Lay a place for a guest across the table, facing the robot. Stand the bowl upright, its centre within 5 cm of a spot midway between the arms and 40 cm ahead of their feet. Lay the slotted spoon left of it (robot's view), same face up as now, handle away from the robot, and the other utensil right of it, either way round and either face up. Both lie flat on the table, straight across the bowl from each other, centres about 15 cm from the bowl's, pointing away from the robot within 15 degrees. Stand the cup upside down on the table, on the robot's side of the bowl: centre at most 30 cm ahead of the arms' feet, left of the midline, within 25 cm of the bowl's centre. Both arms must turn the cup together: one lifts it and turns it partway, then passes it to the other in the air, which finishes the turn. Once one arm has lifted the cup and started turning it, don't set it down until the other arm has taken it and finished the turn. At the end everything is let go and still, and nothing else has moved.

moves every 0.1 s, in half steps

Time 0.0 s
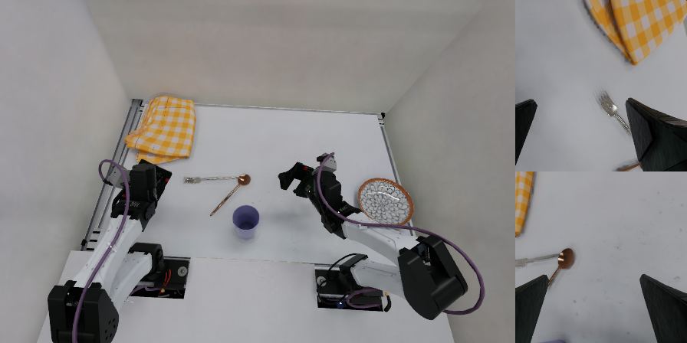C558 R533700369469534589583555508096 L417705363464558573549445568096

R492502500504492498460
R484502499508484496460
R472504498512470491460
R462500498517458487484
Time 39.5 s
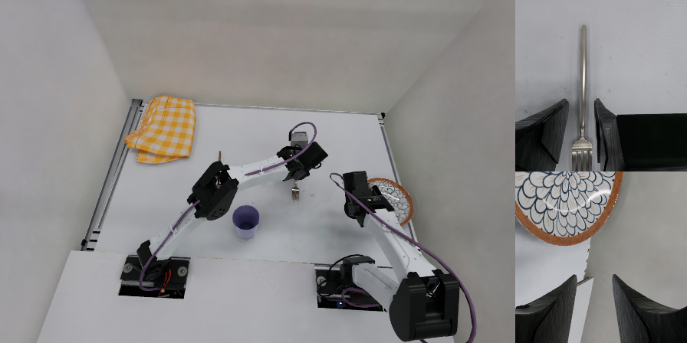C558 R607704336569563536562423515036 L541720390511568572599488496029

L500486502
L500494502
hold
L498506500
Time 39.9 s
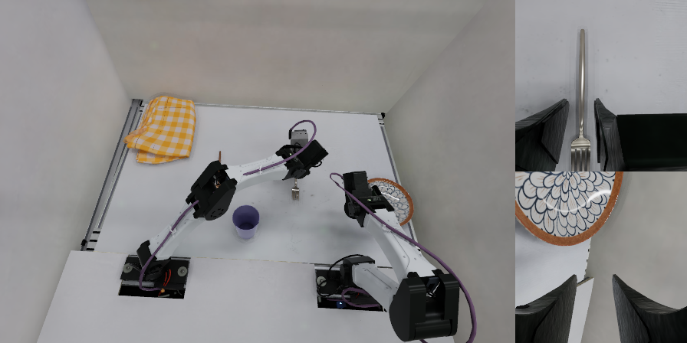C558 R607704335569563536563423515036 L541717390512568573599487496029

L500506500
L500506500
L498506500
L500506500
L500506500
L500506500
L500506500
L500506500
L500506500
L500506500
L500506500
R489506511 L496486494
R477514523 L493466488
R464524538 L480452467494504504500
R455524551 L469434448492506504500
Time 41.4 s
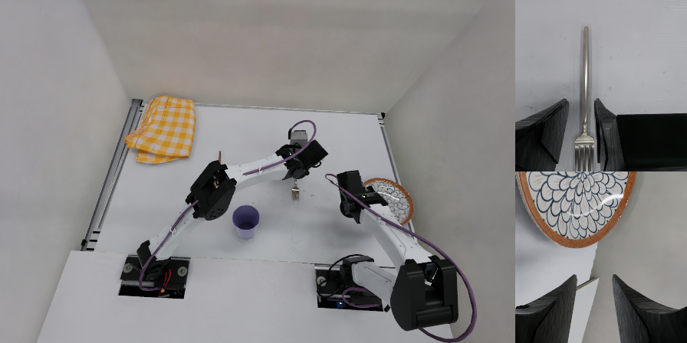C558 R604709337567566533563425521036 L539716389510569572599489496029

R461510552510502497500 L471430442492508502500
R463498560518504497500 L466434430490510503500
R466490564524504497500 L464450422486512505500
R462494566522504495500 L455468416481512511500
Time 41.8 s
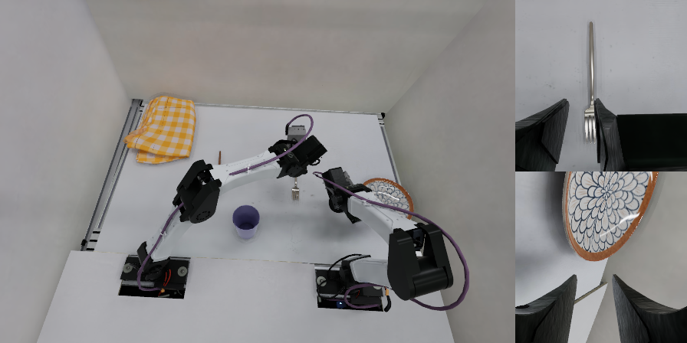C558 R598714342567567532564426522036 L535703382513569571599489493029

R465496560518504495500 L453472411479514511514
R469492556518504495500 L455466408479514511514
R475488550518504495500 L453466407478514509510
R484482541518502495500 L453466407478514509500
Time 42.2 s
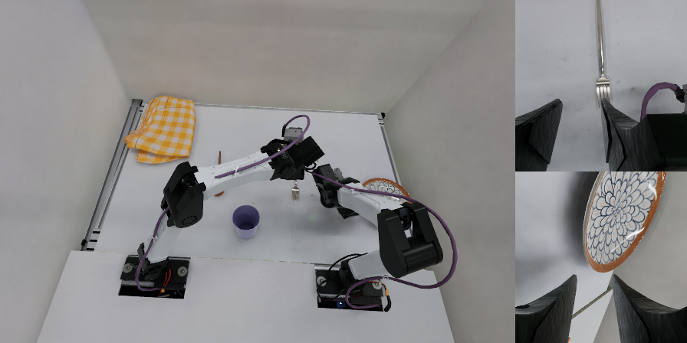C558 R594717346567567532564426521036 L530697373514573567599492489043

R490478533516502495500 L448472403477512511500
R495476526514502495500 L446478403477512511500
R497474524514500493500 L444488401475512513500
R497476524512500493500 L442496397475512513500
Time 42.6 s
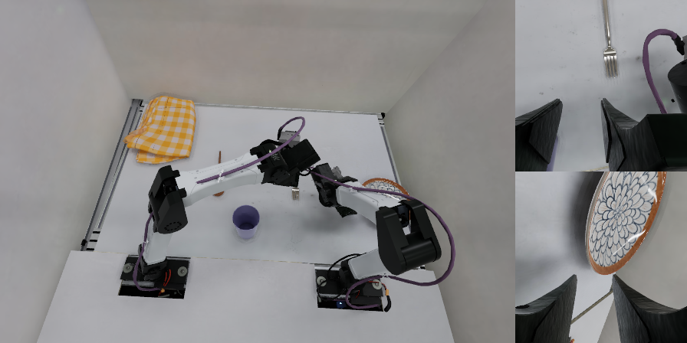C558 R593717348567567533564426519036 L523689360515577561598495482043

R499476522512500493500 L442498397475512511500
R499480520510500493500 L440506395475512511500
R499486514508500496500 L440510395475512511500
R500494506 L440512397475510511500
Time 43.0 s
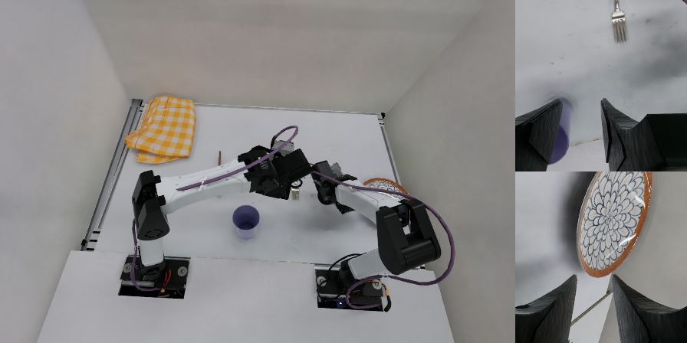C558 R592714350569563536562423515036 L516686347516582555597497476043

L442516397475510513500
L442518395475510513500
L442518399475508513500
L454518423479506511500
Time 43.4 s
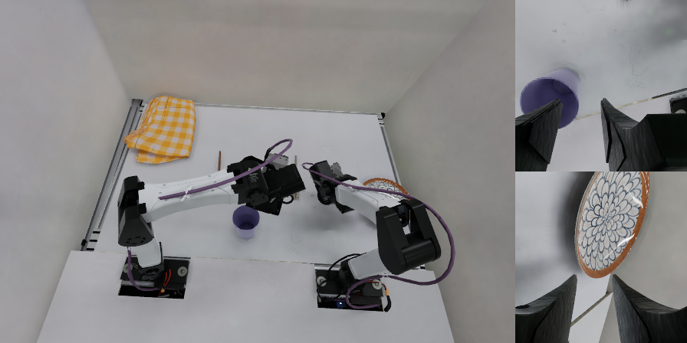C558 R592714351569563536562423515036 L509685334516586548595499470043

L458520432481504511500
L461526442481502511500
L461530440481502511500
L463526442483502511500
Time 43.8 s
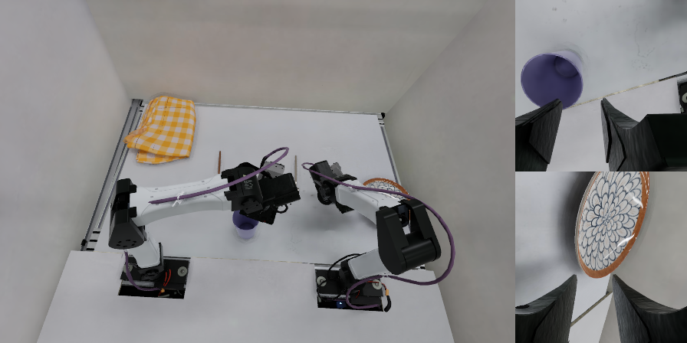C558 R592714351569563536562423515036 L505686328515589544594500467043

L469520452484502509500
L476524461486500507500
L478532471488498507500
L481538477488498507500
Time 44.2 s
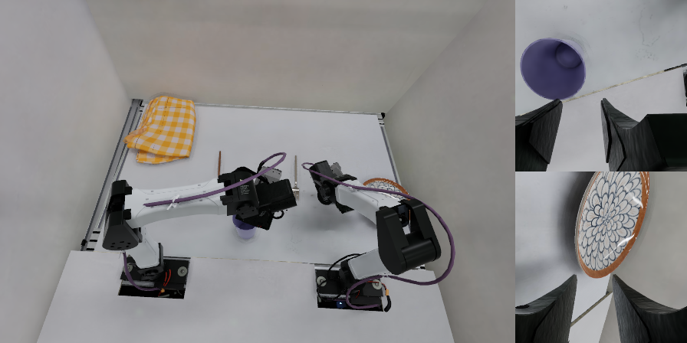C558 R592714351569563536562423515036 L503688324514590542594501466043

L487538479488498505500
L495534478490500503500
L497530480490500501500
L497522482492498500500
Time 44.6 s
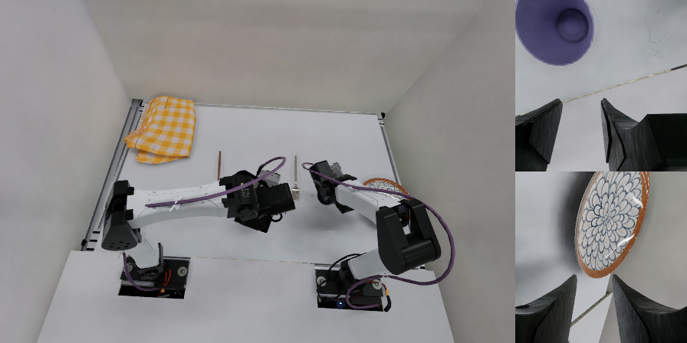C558 R592714351569563536562423515036 L502691324513590541594502466043

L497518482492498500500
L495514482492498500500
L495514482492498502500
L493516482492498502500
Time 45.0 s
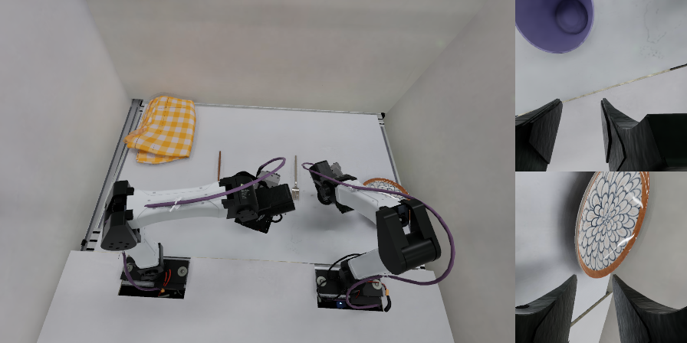C558 R592714351569563536562423515036 L502691323514590541594501466043

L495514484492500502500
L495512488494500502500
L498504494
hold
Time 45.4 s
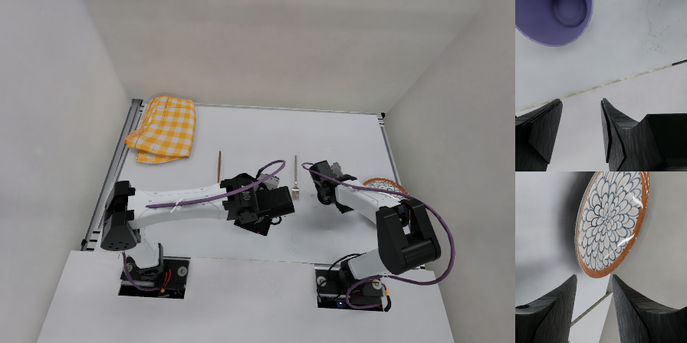C558 R592714351569563536562423515036 L502693322513592538594501467043

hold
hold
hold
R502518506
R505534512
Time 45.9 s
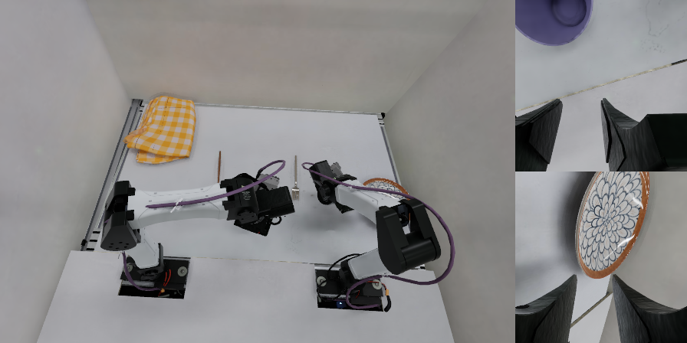C558 R592714351569562537562423514036 L502693321513592538594500467043

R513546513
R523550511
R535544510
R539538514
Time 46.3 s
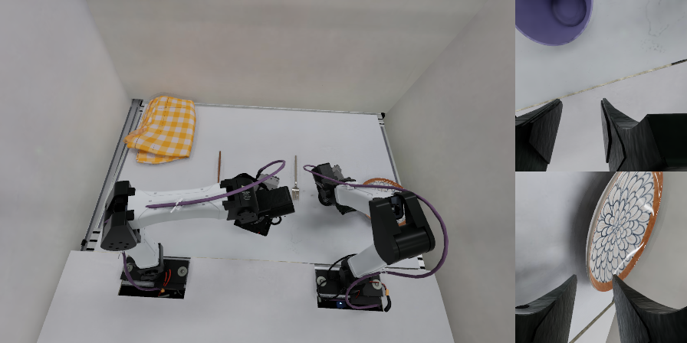C558 R596721352570563535563423514036 L502693321513592538594500467043

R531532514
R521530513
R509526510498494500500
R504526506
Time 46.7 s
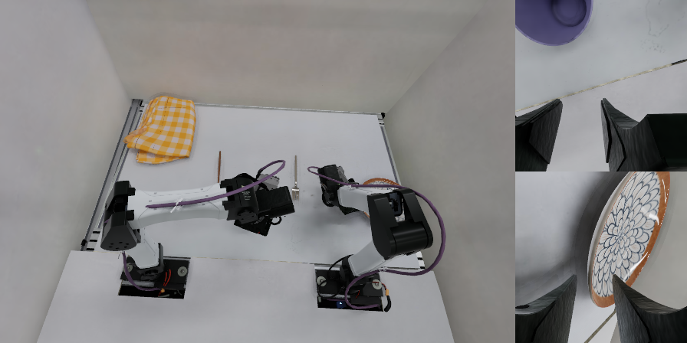C558 R599725354569563536563423514036 L502693321513592538594500467043

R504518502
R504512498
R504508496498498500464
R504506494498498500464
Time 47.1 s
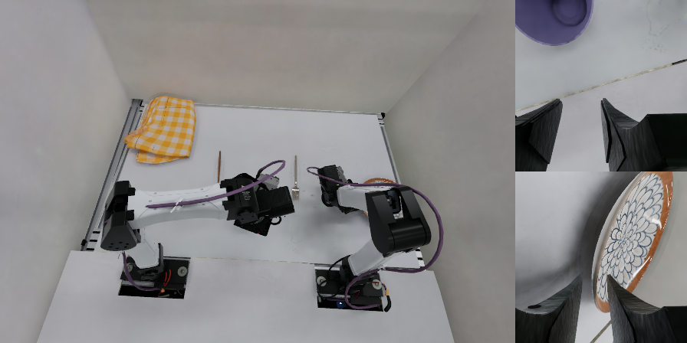C558 R599726355569563536563423514025 L502693321513592538594501467043

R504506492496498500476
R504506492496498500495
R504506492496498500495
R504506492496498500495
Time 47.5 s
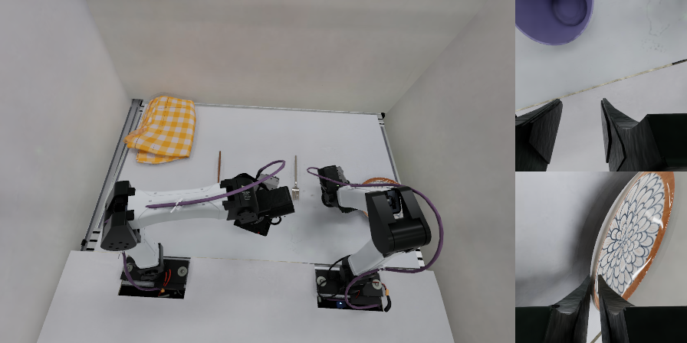C558 R599726355569562537562423514006 L502693321513592538594501467043

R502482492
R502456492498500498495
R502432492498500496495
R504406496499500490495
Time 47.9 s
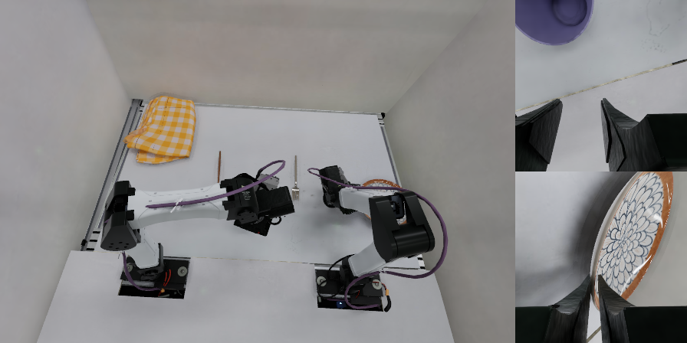C558 R598725353567565536564425517006 L502693321513592538594501467043

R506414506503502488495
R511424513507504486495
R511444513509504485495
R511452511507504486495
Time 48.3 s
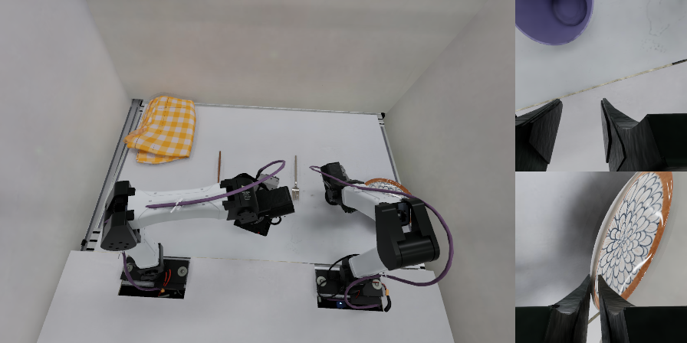C558 R598720352566567534564426519006 L502693321513592538594501467043

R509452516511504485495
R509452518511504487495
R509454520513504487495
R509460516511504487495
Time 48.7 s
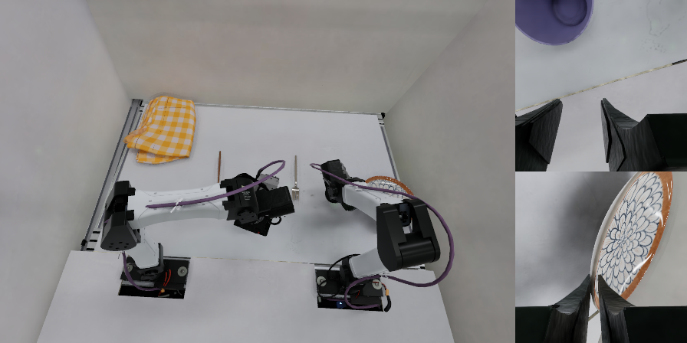C558 R598718353566566535564426519006 L502693321513592538594501467043

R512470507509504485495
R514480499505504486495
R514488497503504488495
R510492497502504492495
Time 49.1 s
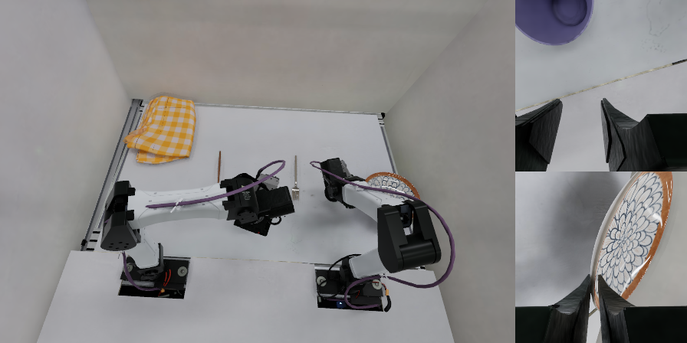C558 R599715354570562537561422516006 L502693321513592538594501467043

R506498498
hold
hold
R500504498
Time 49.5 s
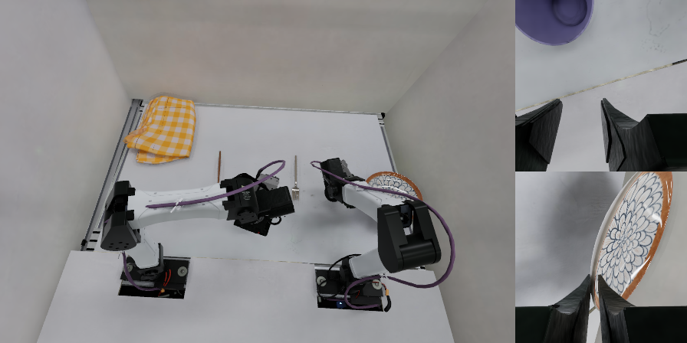C558 R600714354571560536560421515006 L502693321513592538594501467043

R498504498
R498504498 L511500521500496500500
R498504498 L522500541500492500500
R500504498 L533498556500488500500
R500504498 L538504562498488502500
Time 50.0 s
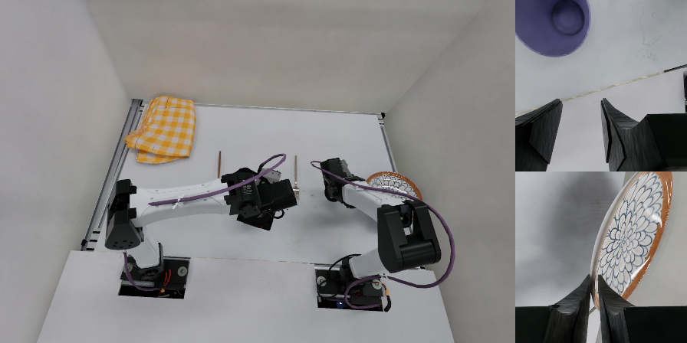C558 R600714354571560536560421514006 L505691326514591539595499469043

R500504500 L531514554498490504500
R500504500 L522516543496492506500
R500504500 L516514529496494504500
R500504500 L516512527496496504500
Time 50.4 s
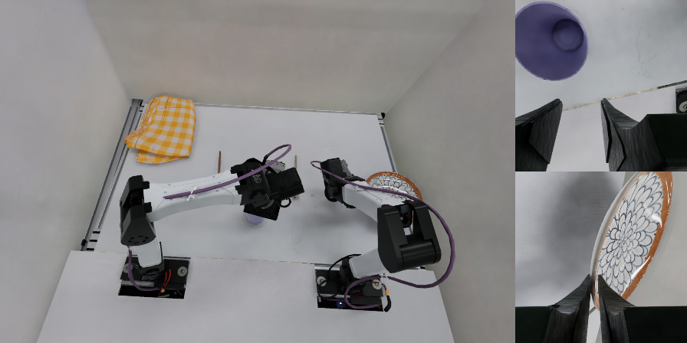C558 R600714354571560536560421514006 L508691332512591540596499473043

L513514523496496504500
R500504498 L513514523496496504500
L513516523496496504500
L513516523496496504500
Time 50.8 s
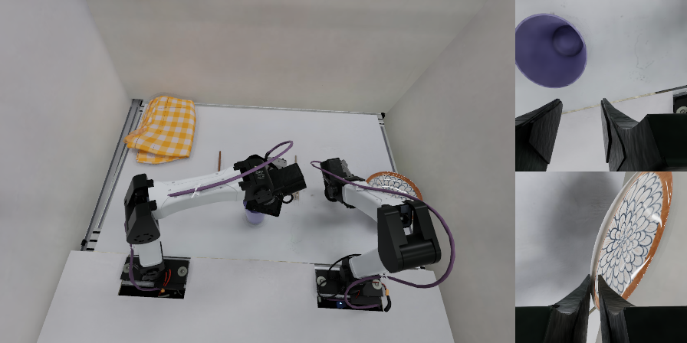C558 R600714354571560536560421514006 L509691334511591540597500475043

L513516523496494504500
L511516519496496504500
L507516514496496504500
L505516510
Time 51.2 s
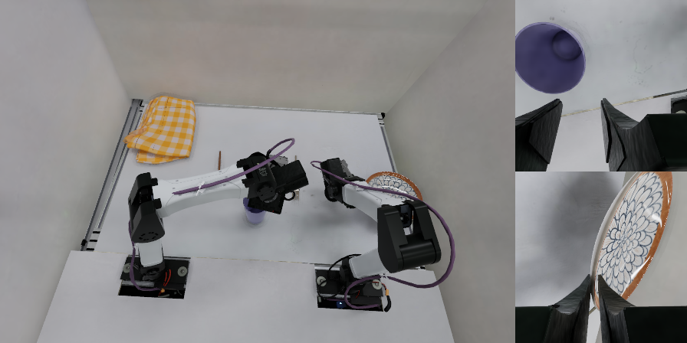C558 R600714354571560536560421514006 L510691336510591540597500476043

L504514508
L504514508
L504516508
L504514508
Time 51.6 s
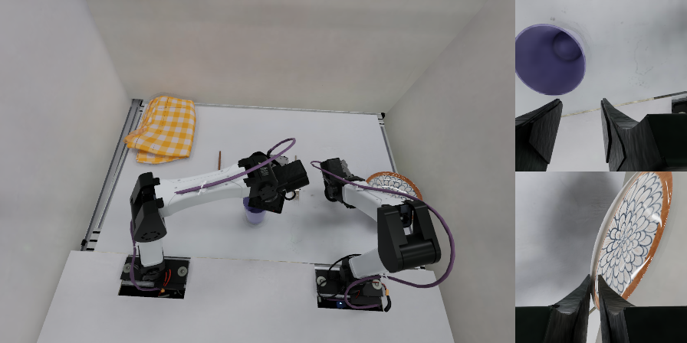C558 R600714354571560536560421514006 L510692336509591540597501476043

L502510504
L504502500
L502498498
L502498496
L502498496
hold
L502498496
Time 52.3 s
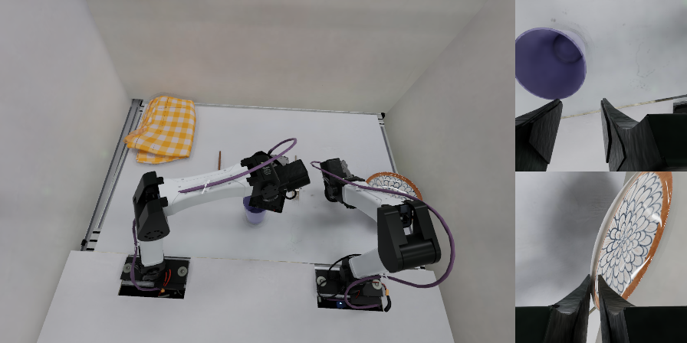C558 R600714354571560536560421514006 L511693337508592539597502477043

hold
hold
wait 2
L502518508
L503538518
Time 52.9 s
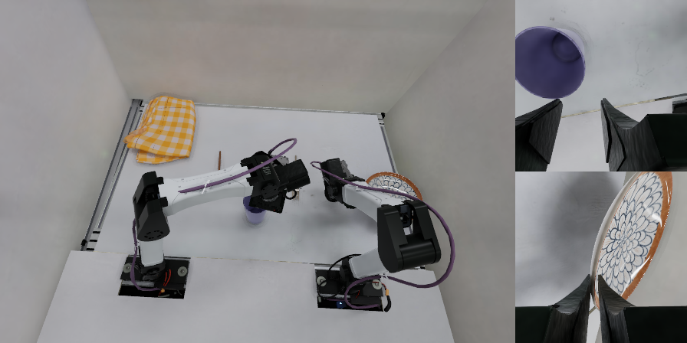C558 R600714354571560536560421514006 L511693337508592539597501477043

L506554528
L504570532
L508570530
L509570526
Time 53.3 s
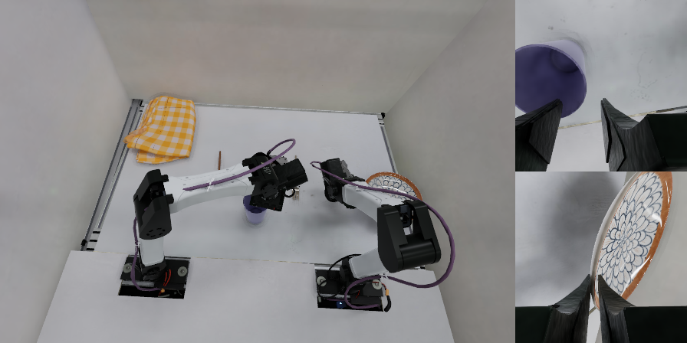C558 R599714354571561536560421515006 L511699341508592539598501479043

L509564520
L505560514
L503546510
L500534506
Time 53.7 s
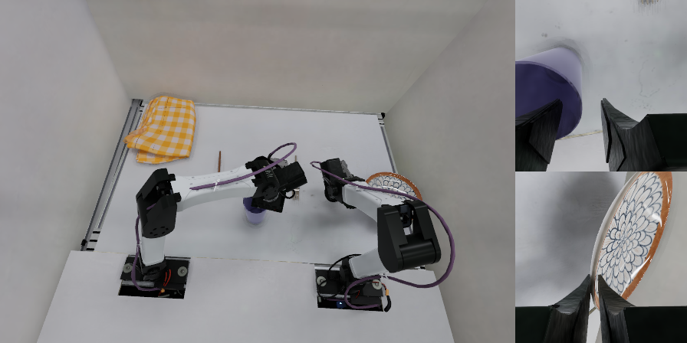C558 R599715354571561536560421515006 L512705342509592539598500478043

L500526504
L496524504
L494524502498502504460
L492524502498504504460
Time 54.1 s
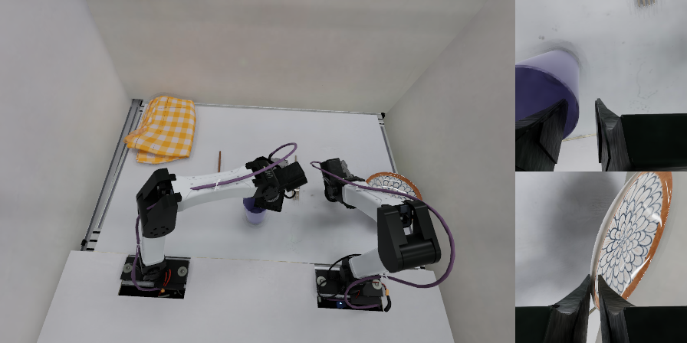C558 R599715354571561536560421515006 L513705343510591539597499478018

L492522500498502504469
L494518500500502504495
L494518500500500504495
L494518500500500504495
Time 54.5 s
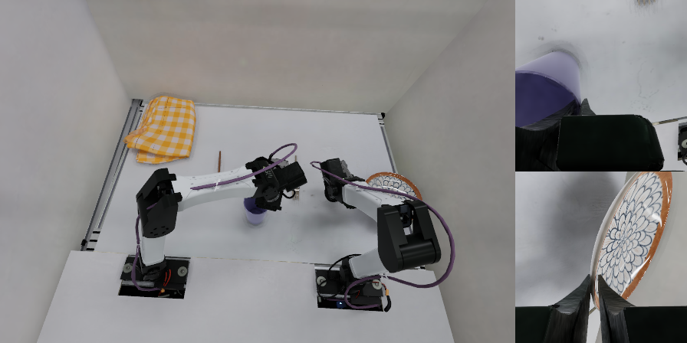C558 R599715354571561536560421515006 L513706343510592539597499476005

L494492500
L494468500
L494440500
L494414500
L496422502
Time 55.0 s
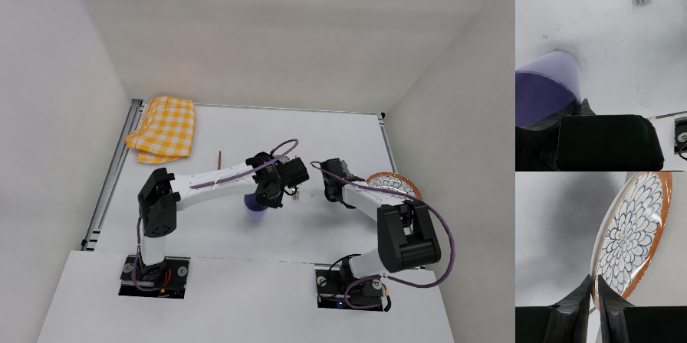C558 R599715354571561536560421515006 L514699343510592539597499476005

L492448500
L484478497
L486484497
L494484500
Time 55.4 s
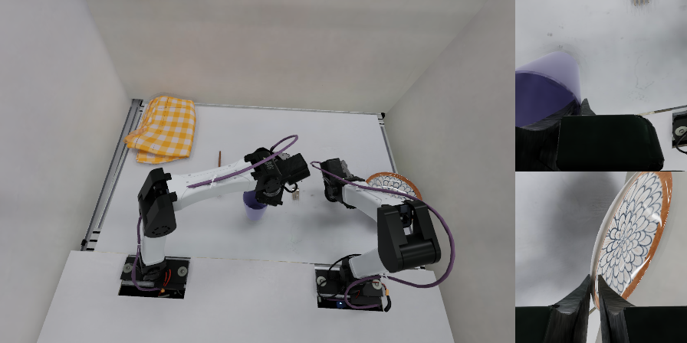C558 R599715354571561536560421515006 L513697343509592538597501476005

L496484502
L500484502
L502486504
L500490504
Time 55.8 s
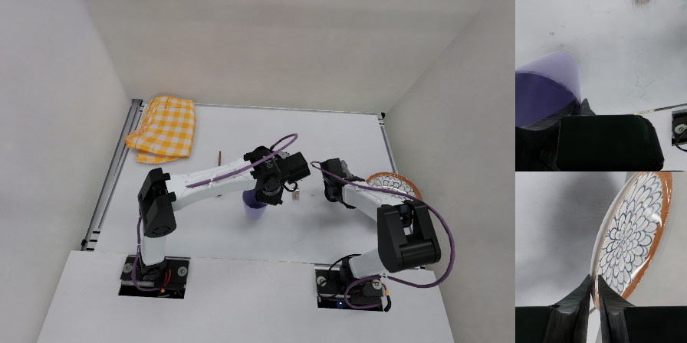C558 R599715354571561536560421515006 L512695343508592538597501476005

L500494502
hold
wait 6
R472500504500492500495 L480498507
R444500507500484500495 L461498512
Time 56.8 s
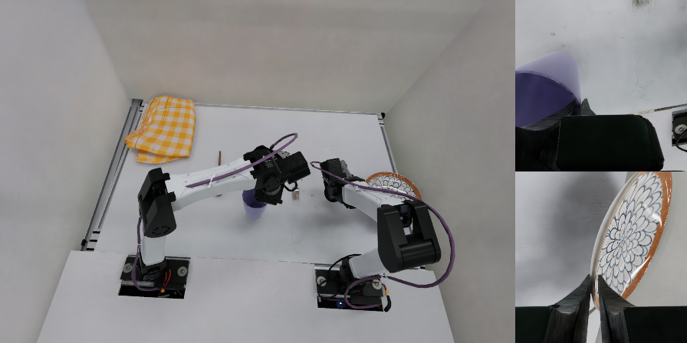C558 R598715354570561537560421516006 L512695343508592538597502476005

R418500509500476500495 L437496520
R404498509502474500495 L419494523
R416492507504480500495 L427490520
R420486509506484500495 L427492518500504494495
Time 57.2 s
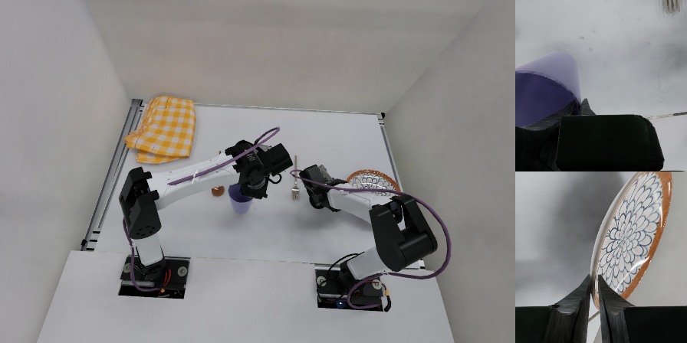C558 R584717355563562547556422528006 L500694348506592540598503479005

R421480515508484500495 L427498516498506494495
R417478517508484500495 L423502514496506496495
R415478517508482500495 L421502515496506494495
R415478515508482498495 L423500512496508494495
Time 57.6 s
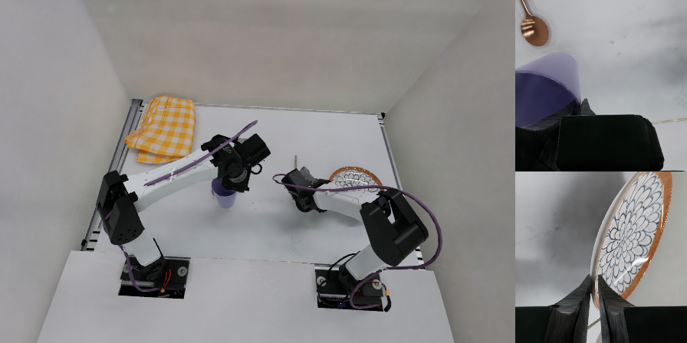C558 R571717356555563554553423535006 L486693352505591541598504481005

R419476515508482498495 L424504510496510494495
R417476515508480498495 L425504512496510494495
R415476515508480498495 L425506512496510494495
R417476515508480498495 L429506512496510494495
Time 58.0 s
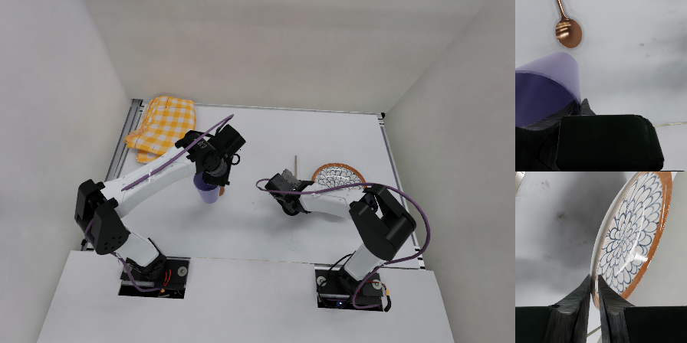C558 R557718357547564561549423542006 L472692356504591541598504482005

R413476515508480498495 L429506512496512494495
R413476515508480498495 L429506514496512492495
R415476515508480498495 L431508514496514492495
R411476515508478498495 L435510514496514492495
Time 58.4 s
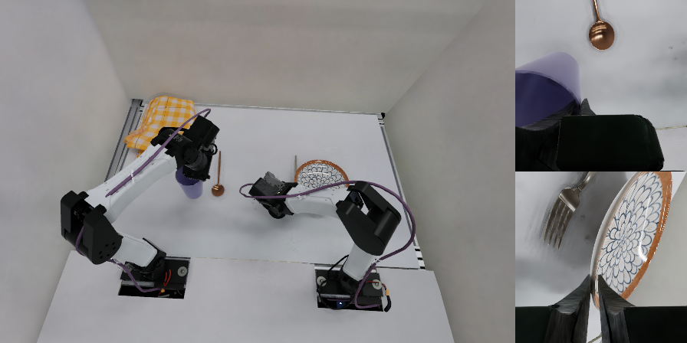C558 R544718359539564567544424547006 L457691360504591540598504483005

R409476515508476498495 L441510511496514494495
R411474517508476498495 L451510511496514492495
R405474519508474498495 L460510508498514492495
R401474520508474500495 L468510506498514492495
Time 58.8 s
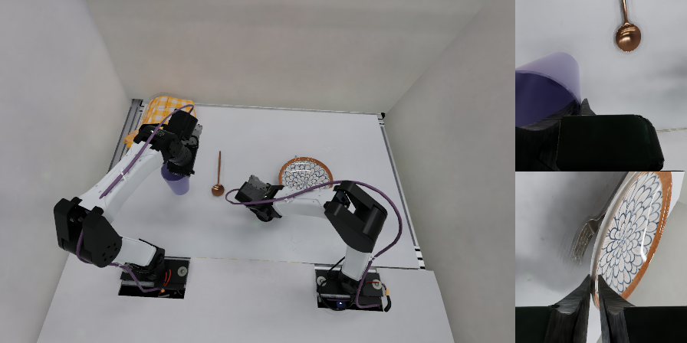C558 R533718359532563571538423552006 L447690363503592540598504483005

R403474520508474500495 L478512501498514492495
R399476518508472502495 L494510498497512490495
R397476518506472502495 L506512496499512490495
R399476518506472502495 L516512493499510490495
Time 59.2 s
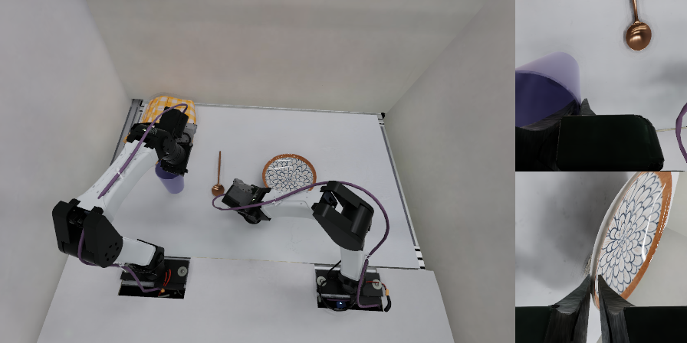C558 R518718361522562575528422556006 L443690364504592539598504480005

R391476518506472504495 L518510493499508490495
R387478516504470506495 L516510495499506490495
R393478514504472506495 L516510495499506490495
R401490512502474508495 L514510495500506492495
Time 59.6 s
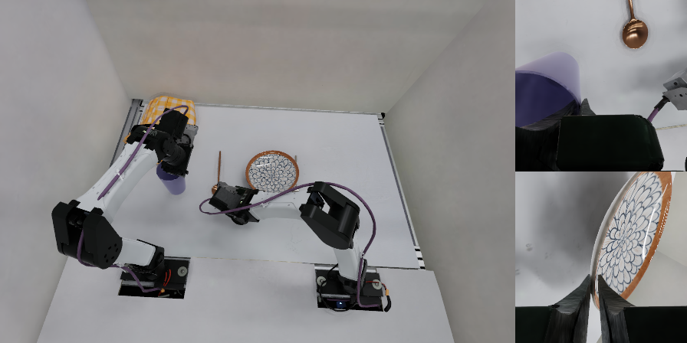C558 R506718363513562578520422559006 L444691363506592538597502478005

R414498511502478508495 L510504499500504494495
R432500510502484508495 L506500502
R446506509505488510495 L504500502
R456504506505492512495 L500500502
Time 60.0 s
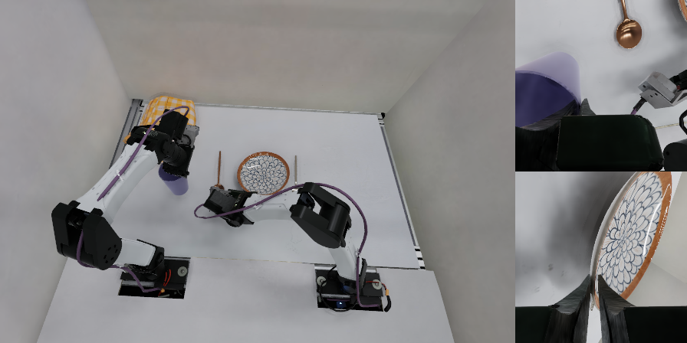C558 R500722363509562578514422561006 L445692363509592538597500476005

R462502506505494512495
R468504504505496512495
R474504501503496510495
R476504499502498508495
